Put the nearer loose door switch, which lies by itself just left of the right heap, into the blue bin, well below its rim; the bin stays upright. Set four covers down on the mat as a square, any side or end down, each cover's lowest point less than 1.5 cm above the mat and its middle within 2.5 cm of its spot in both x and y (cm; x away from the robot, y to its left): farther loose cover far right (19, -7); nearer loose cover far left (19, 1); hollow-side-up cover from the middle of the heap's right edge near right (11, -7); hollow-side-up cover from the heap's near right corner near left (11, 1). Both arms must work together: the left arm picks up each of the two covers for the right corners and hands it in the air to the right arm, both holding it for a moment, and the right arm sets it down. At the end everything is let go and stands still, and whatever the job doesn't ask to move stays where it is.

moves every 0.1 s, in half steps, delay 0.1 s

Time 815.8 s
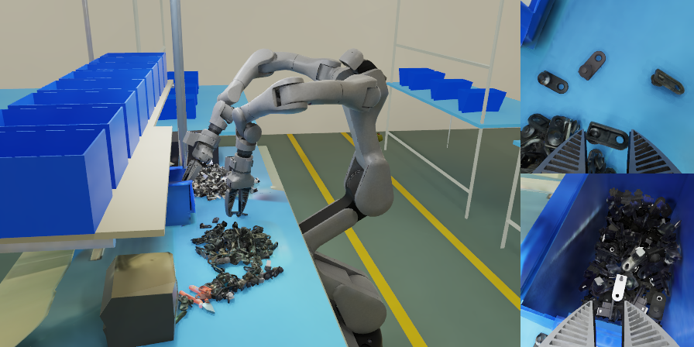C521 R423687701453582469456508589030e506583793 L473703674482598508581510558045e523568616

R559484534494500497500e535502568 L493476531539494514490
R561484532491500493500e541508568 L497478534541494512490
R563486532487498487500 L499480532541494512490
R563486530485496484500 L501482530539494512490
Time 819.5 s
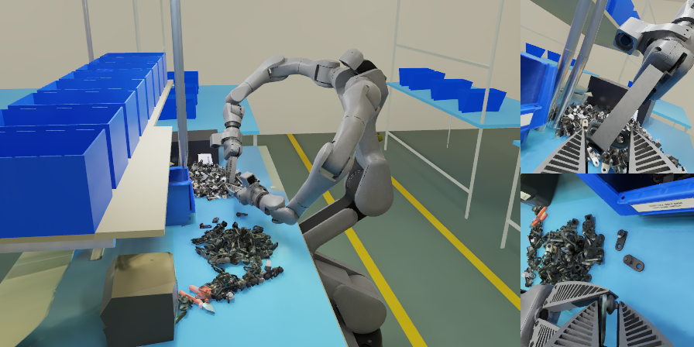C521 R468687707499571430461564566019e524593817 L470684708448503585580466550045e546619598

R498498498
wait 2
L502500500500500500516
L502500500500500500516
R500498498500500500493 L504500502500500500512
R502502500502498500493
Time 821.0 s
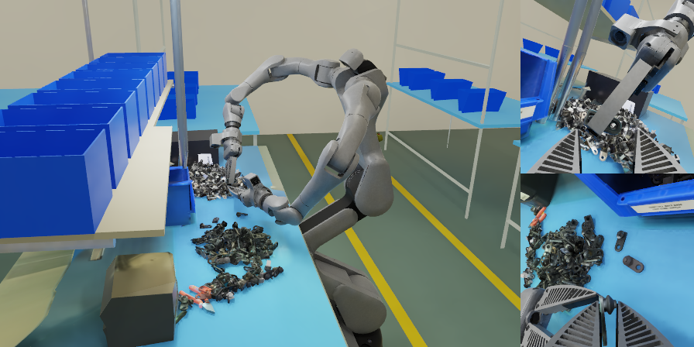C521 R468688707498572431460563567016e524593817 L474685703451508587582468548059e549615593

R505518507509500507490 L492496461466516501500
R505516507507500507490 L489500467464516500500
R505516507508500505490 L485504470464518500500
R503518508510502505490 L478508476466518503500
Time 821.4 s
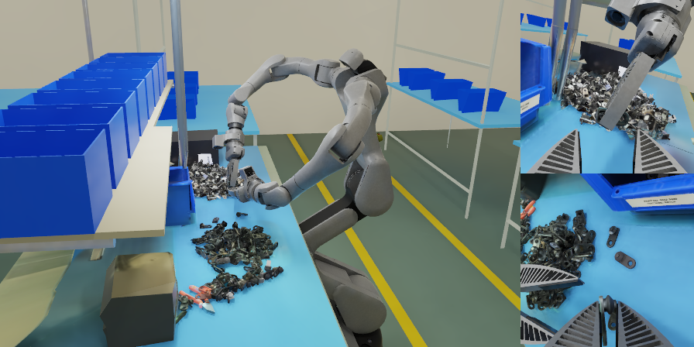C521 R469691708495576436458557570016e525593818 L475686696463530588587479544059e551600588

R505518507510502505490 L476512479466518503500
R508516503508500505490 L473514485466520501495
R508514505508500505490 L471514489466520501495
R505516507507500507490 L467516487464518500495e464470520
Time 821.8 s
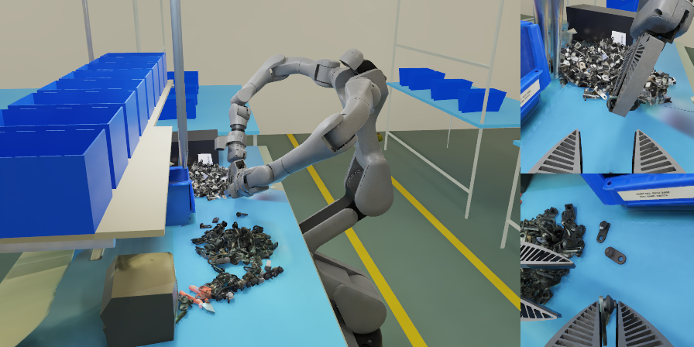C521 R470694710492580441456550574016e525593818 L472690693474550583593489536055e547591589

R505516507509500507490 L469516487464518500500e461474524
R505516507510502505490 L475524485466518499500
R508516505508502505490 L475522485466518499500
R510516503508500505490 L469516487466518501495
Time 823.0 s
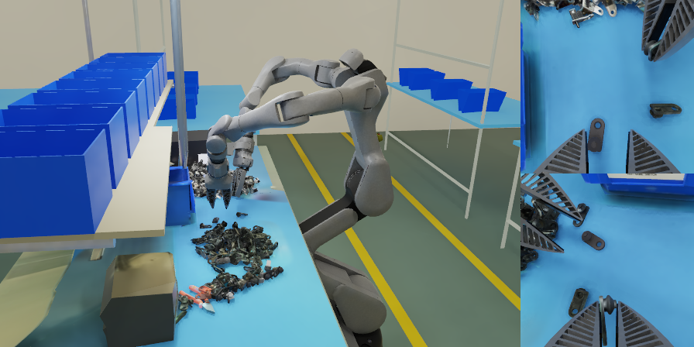C521 R473703714483588456451532582016e525594818 L458703686498593537600502502043e521578616

R508514503506500503490 L482510494478510500500
R508510501 L486502497488506501500
R508510501502500502490 L488500497490506501500
R506510503504500502490 L489504491488506501500
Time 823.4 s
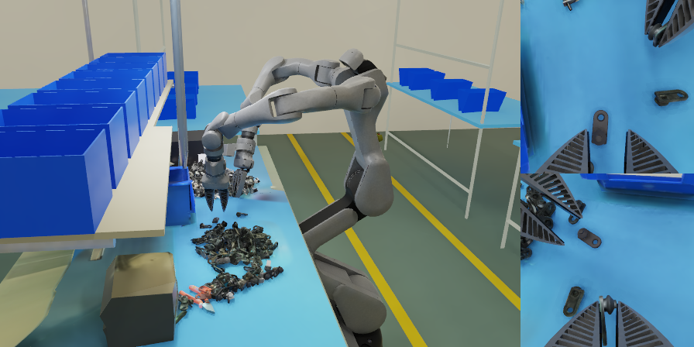C521 R473705715481589458451528582016e525595818 L457705685500597526600501495039e517577625

R508510503 L486504495486506501500
R506508501504500500490 L486504495486506501500
R508510501 L486502495488506501500
R508508499502500500490 L488502495490504501500
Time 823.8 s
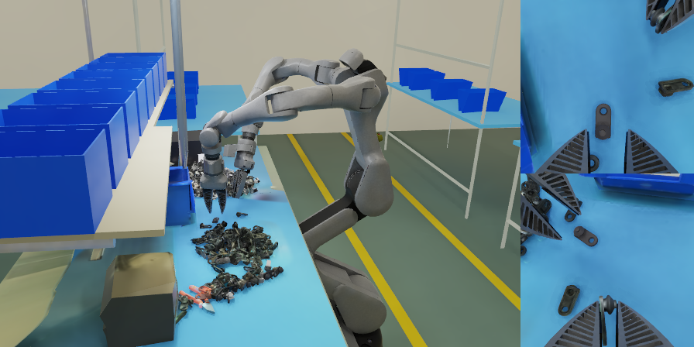C521 R473706715480590461450525583016e524595817 L455707684501598517600500490039e514577631

R508508499 L492498497
R506506499 L494496497
R506504499 L494496495
R506504501 L494496495
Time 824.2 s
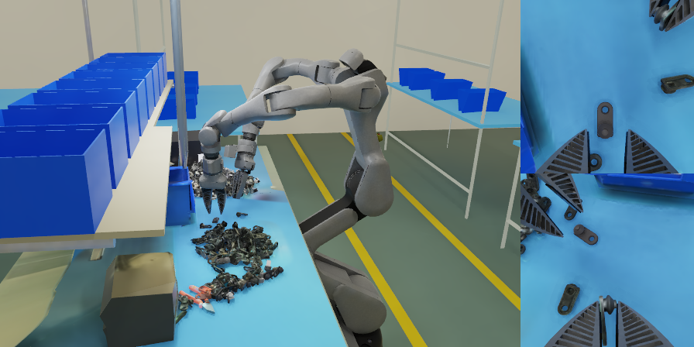C521 R473706715479590461450524583016e524595817 L454708684501599514599500489039e514577634

R504504500 L496496496
L496496496
hold
hold
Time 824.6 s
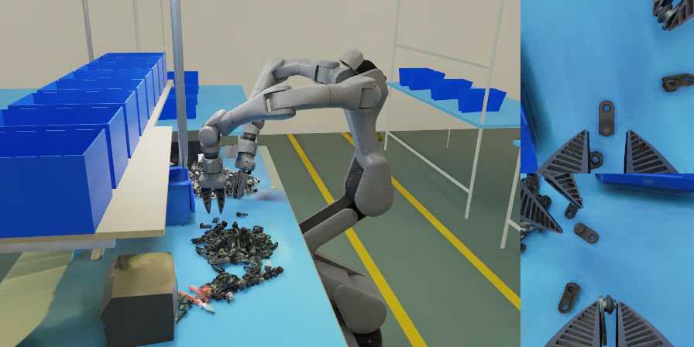C521 R474707715480590461450524583016e524595817 L454707684501599514599500489039e514577634

hold
R507510511 L500512500500500500495
R512520521 L498524502500500500495
R509524511 L501532506
R500524496 L505534511
R495522489 L505530509
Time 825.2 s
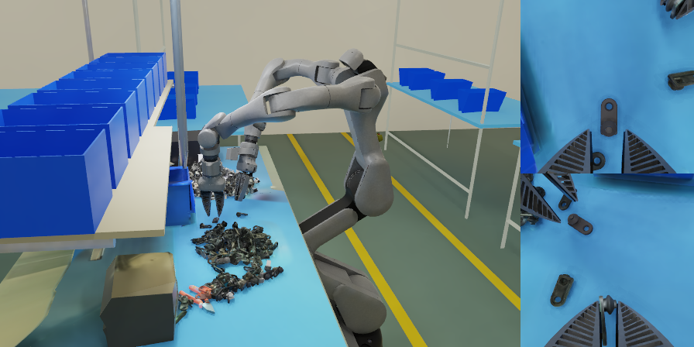C521 R475711718480590462450524583016e526597818 L453711683501599513599501490033e513579635

R495520489 L503526508
R495514491 L503522508
R495510491 L503518508
R495508493 L503514506
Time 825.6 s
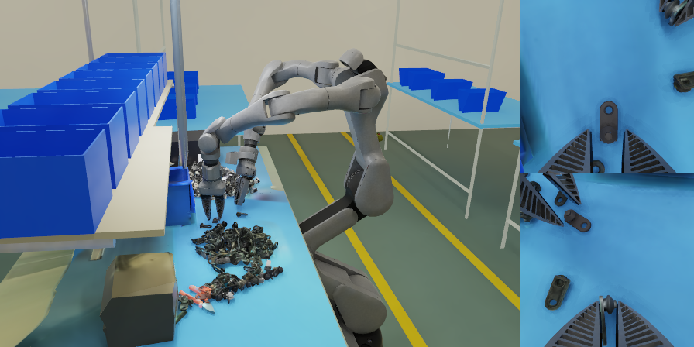C521 R475714716480590462451524583016e524598816 L453715684501599513599501490033e513582637

R495504493 L503512506
R494502495 L503510506
R494500495 L504508504
R496498496500500502516 L502506504502502500477
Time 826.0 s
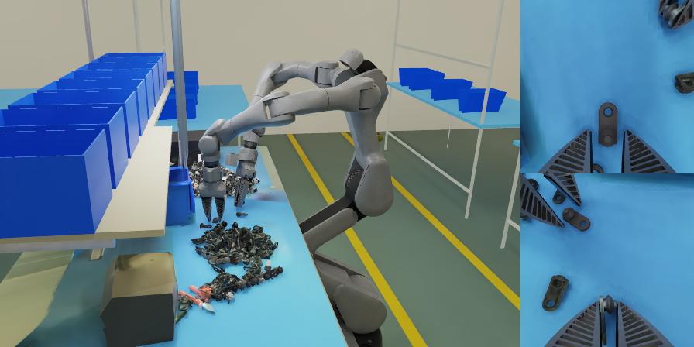C521 R475716716480590462451524583016e523599816 L454716684501599513599500490033e512583637

R496498496500500502516 L502506504502502498477
R496498496500500500514 L502504504500502498491
R498498496 L504504504500502500494
R498496498 L504504504500500500494
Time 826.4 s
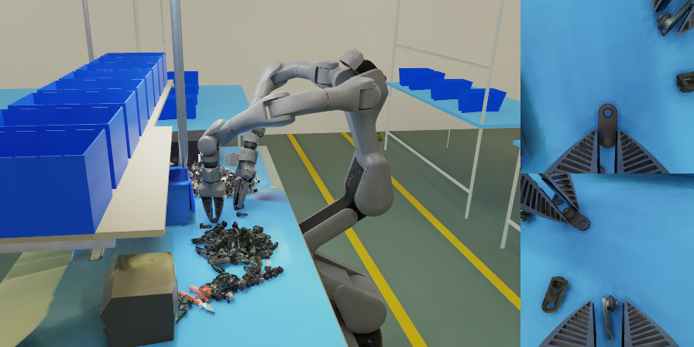C521 R474716716479590462450524584030e523599815 L453716684501599513599500489017e512583638

L504504504502500500494
L504504504502500500504
R503484506 L506490505
R507470513 L508476505
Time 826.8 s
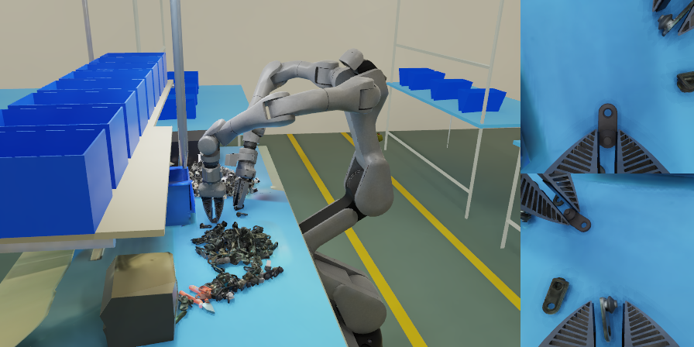C521 R474715715480590462450524583031e523599816 L453716684501599513599501489017e513582637

R504432522e533482531 L517452510
R503402532e542476538 L521436510
R501434526 L511454509
R497476512 L502480502
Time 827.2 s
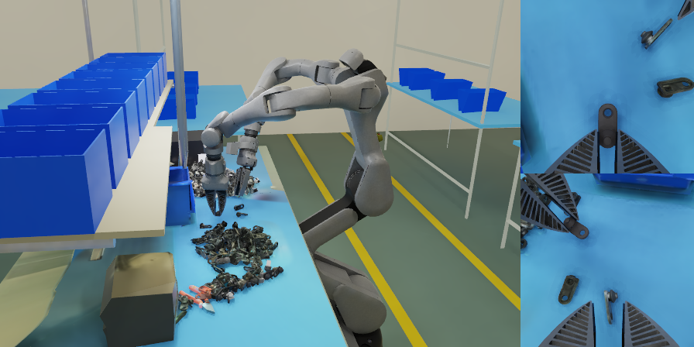C521 R476703719480590462450524583031e528596820 L456708685501599514599501489017e514577634

R498496502 L502496502
L502498504
L502498504
L502498504
hold
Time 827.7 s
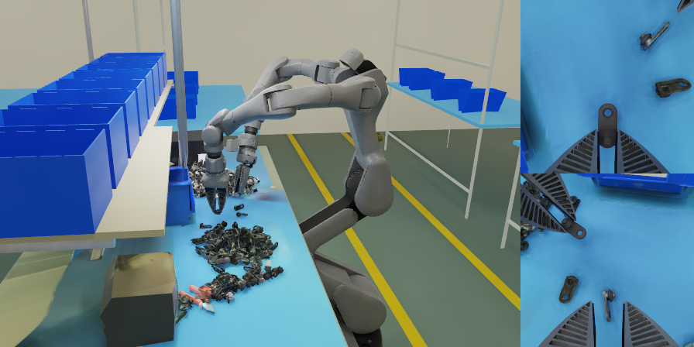C521 R475701720480590462451524583031e529595821 L457707685501599514599501489017e514576633

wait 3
L505502507500484500500
L509504515500468500500
L515514514498460498500
L519520512498460498500
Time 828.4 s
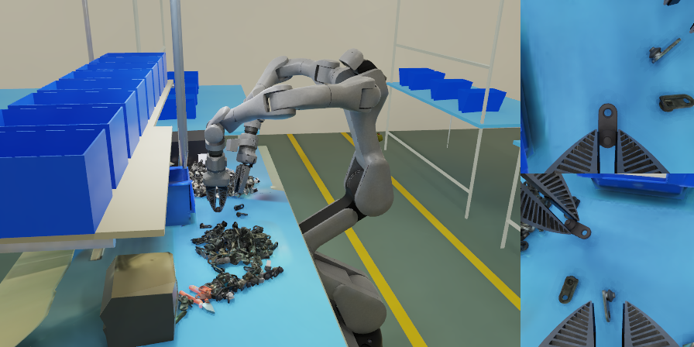C521 R475701720480590462451524584031e529595821 L457706688499599515600501504017e514577633

L521536514498466498500
L521552514498472498500
L517548508498486498500
L512536499
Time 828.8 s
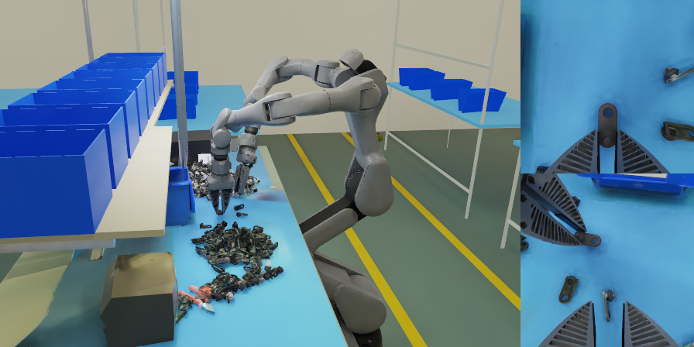C521 R475701720480590462451524583031e529595821 L459712691496599514597500526017e513582634

L504520498
L500514498
L498508500500500502520
L498506498498500502520
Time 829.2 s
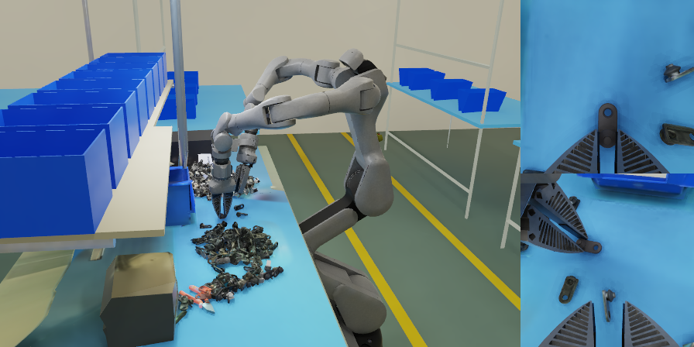C521 R475701720480590462451524584031e529595821 L460715691497599514596500527020e513585634

L502504500498500500513
L502504500
L502504498
hold
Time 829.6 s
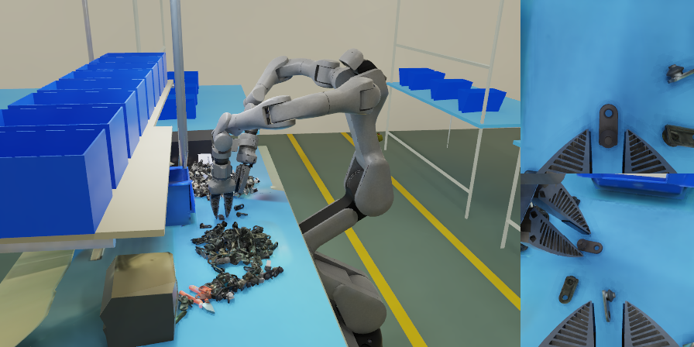C521 R475701720480590462451524584031e529595821 L459716692496599513596500527035e513585635

hold
L500486498
L500468498
L491462493504484504500
L485466486505468509500
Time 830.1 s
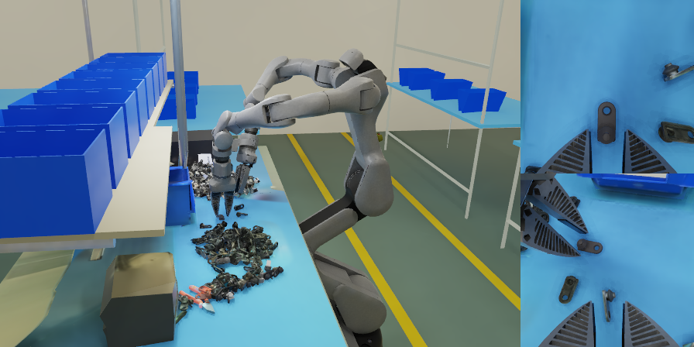C521 R475701720480590462451524584031e529595821 L459712692495599513596501529035e513584633

L489484471503460506500
L497492470504460504500
L497496472503460506500
L499502472504460504500
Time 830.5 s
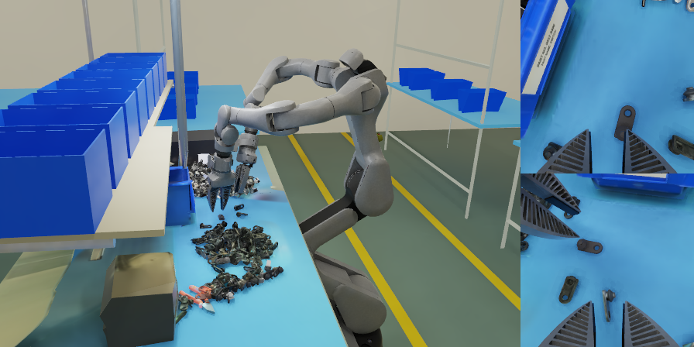C521 R475701720480590462451524584031e529595821 L455706689485598515584505553035e516588624

L501510472504460504500e518528466
L501512472504460504500e517512470
L479496474505458511500
L478494480507460511500
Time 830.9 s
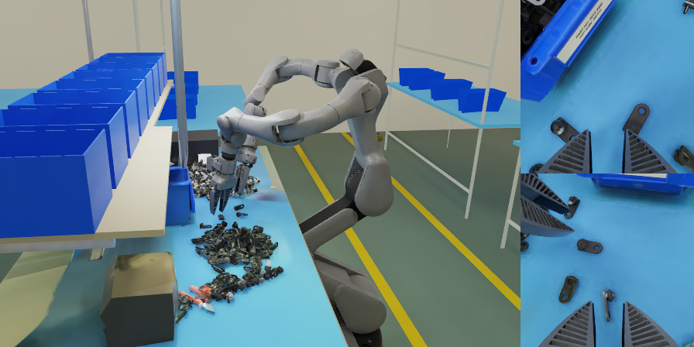C521 R475701720480590462451524584031e529595821 L454706684477597512566506575035e520595618

L486502480507460509500
L486502480505458509500e514504477
L488502483505458509500e512498481
L480494482507458511500
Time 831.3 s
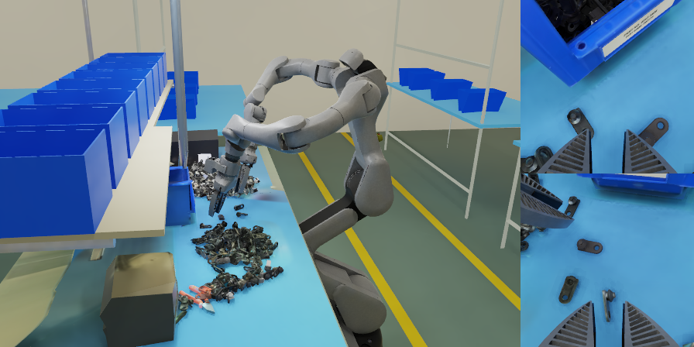C521 R475701720480590462451524584031e529595821 L452707680469595508542506590035e523598612

L480494482507458509500
L490504483507460507500
L489504485505462507500e489456505
L481492486505468509500e483440510
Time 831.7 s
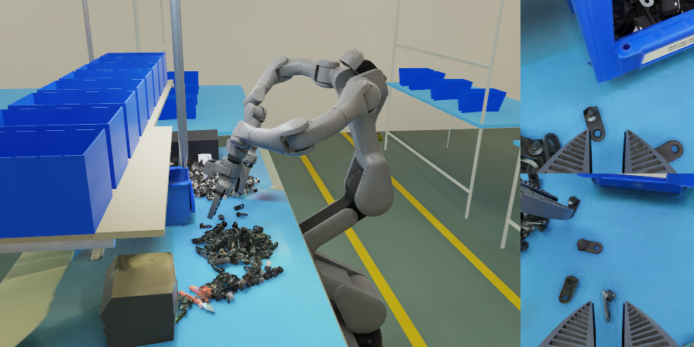C521 R475701720480590462451524584031e529595821 L451709677463593502516504599035e525598610

L465472490505472513500
L472478495505474511500
L484490494503474506500
L482490494503474508500e483462526
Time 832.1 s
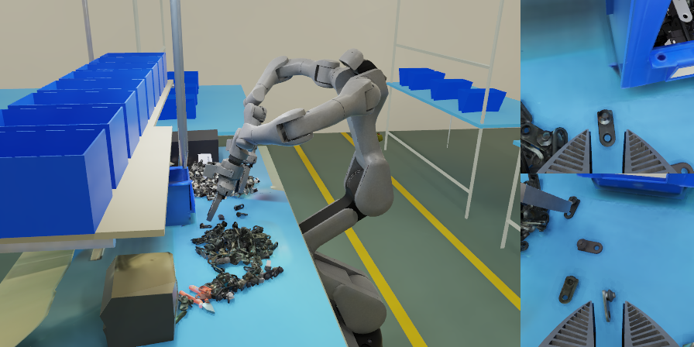C521 R475701720480590462451524584031e529595821 L449709674459591496495502600035e523591612

L480484498503484508500
L485484505504494504500
L493492505e497488506
L496494504e497490506
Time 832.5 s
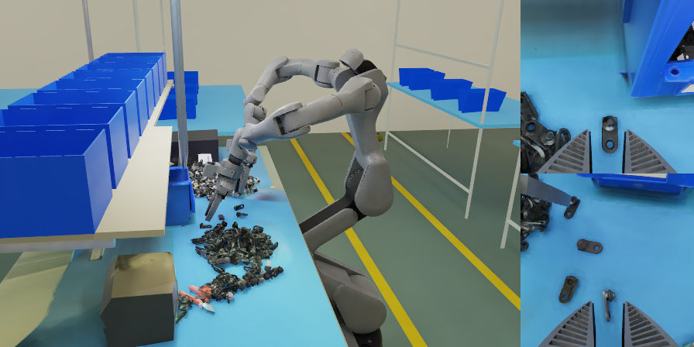C521 R475701720480590462451524584031e529595821 L447708673457590494486501599035e521587615

L492492501
L494494499
L496496500
hold
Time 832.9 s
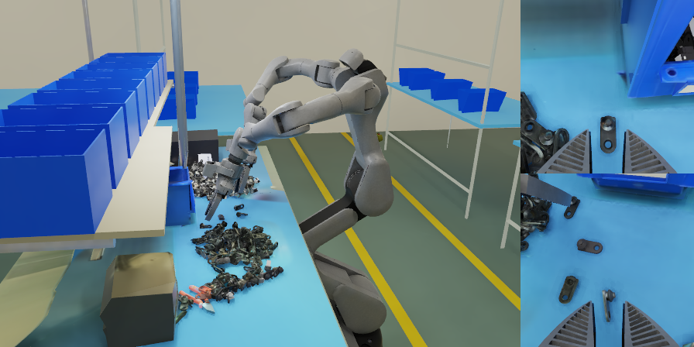C521 R475701720480590462451524584031e529595821 L447708673457590494486500599035e520586616

hold
hold
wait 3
L496512500
L490524501
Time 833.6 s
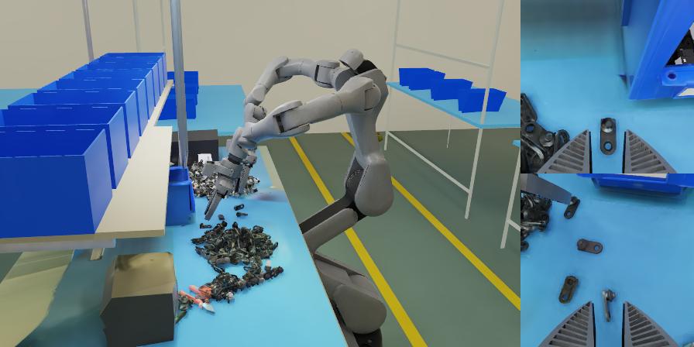C521 R475701720480590462451524584031e529595821 L446707673457590494486500599035e520586616

L490530501
L492530499e485490531
L494526499e485480533
L479506504
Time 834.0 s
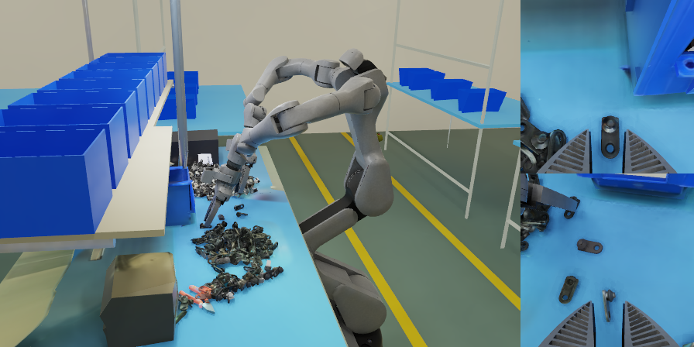C521 R475701720480590462451524584031e529595821 L445714673458591494486500599035e518587619

L483504504
L494512499
L500514500e490486523
L502514500e489480527
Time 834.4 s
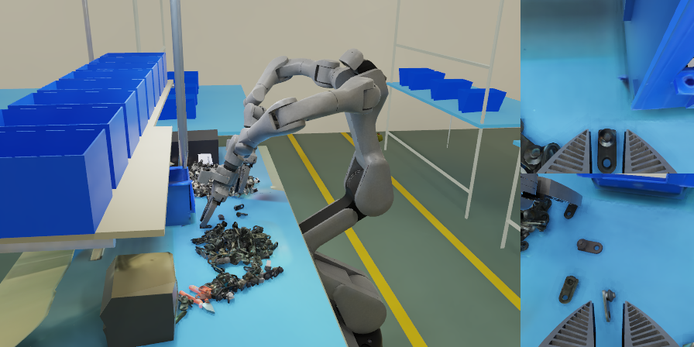C521 R475701720480590462451524584031e529595821 L443715673457590494486500599035e517585622

L489496505
L500500500500500500500
L500500500
hold
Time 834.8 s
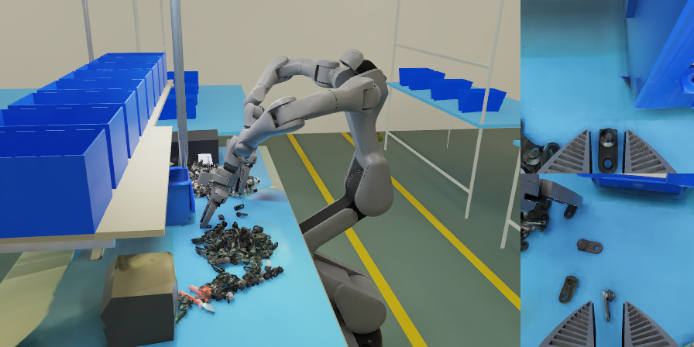C521 R475701720480590462451524584031e529595821 L442715673457590494485499599035e517585623

hold
hold
L502502500500500500475
L502502500500500500475
L502502500500500500490
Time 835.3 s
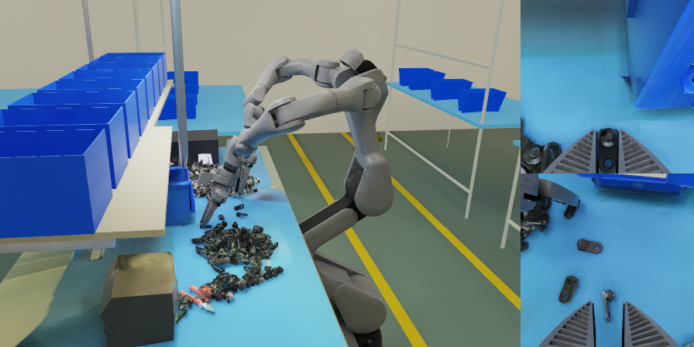C521 R475701720480590462451524584031e529595821 L442715673457590494485499599017e517585623

hold
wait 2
L504492500498502500507
L506484503
L514460505
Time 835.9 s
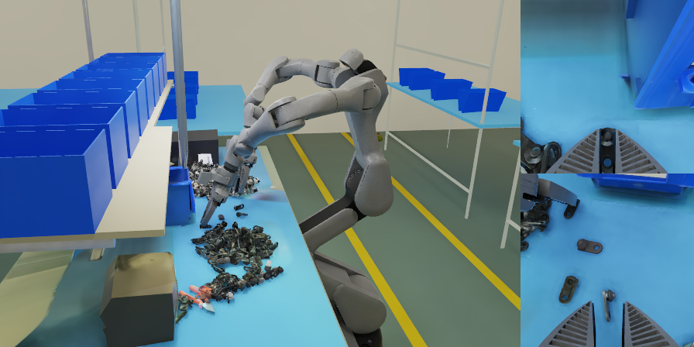C521 R475701720480590462451524584031e529595821 L442715673457590494485500599011e517584623

L521438510e504440496
L511454507e502450502
L493472505
L498492504
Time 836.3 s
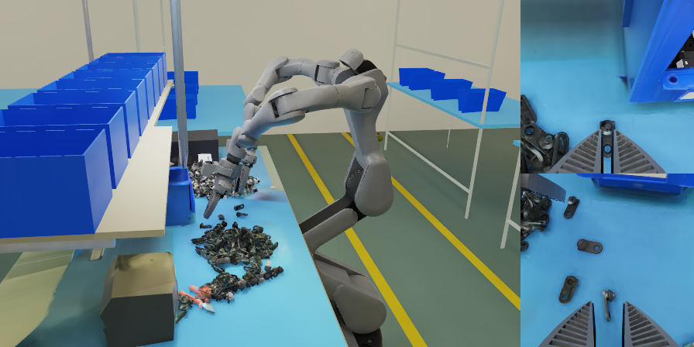C521 R475701720480590462451524584031e529595821 L445707673457590493485500599009e518577622

hold
hold
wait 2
L498506500500500502514
L496514498500500502514
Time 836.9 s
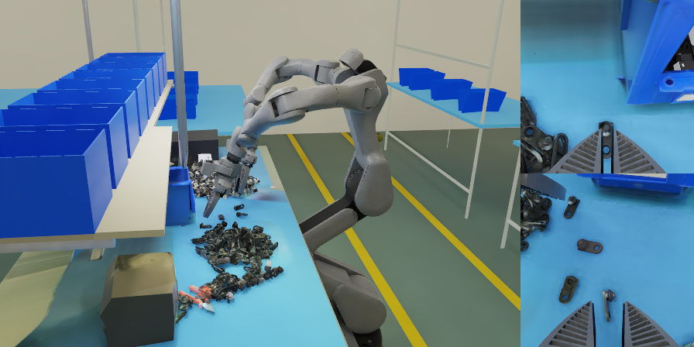C521 R475701720480590462451524584031e529595821 L445707673457590493485500599012e517577622

L496518500500500502521e492494521
L496518498498500502515e491490527
L484510500500500504508
L482516500
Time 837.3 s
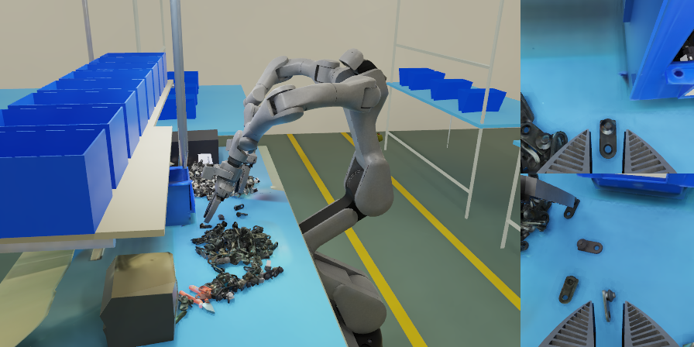C521 R475701720480590462451524584031e529595821 L445710673456589493485500599035e516576625

L486522497e491502525
L490522497e491498529
L484510500
L486508501
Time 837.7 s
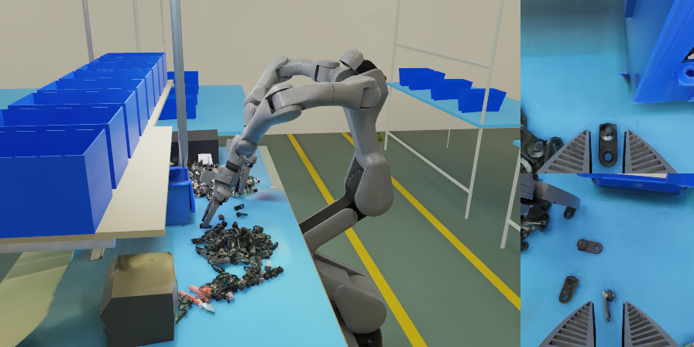C521 R475701720480590462451524584031e529595821 L443714673456589493485500599036e515577629

L492508499
L498510500
L500510498e496492520
L502510498e496490522
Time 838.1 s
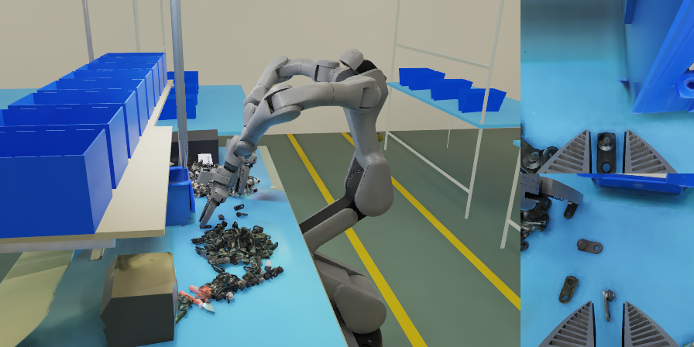C521 R475701720480590462451524584031e529595821 L442716672455589493485500599036e515577630

L490494503500500502475
L492496501500500502475
L494498499500500502489
L496498500500500500494
